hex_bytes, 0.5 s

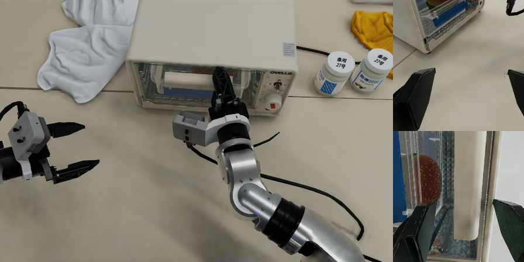R 37 511 351, -18 11 98, -1 -99 11, 54. L -189 539 245, 82 38 43, 47 -2 -88, 70. Camera 654, 0 89 45, 100 0 0

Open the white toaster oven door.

7FF7FD7FE8047EF805D2D800800800800800800262
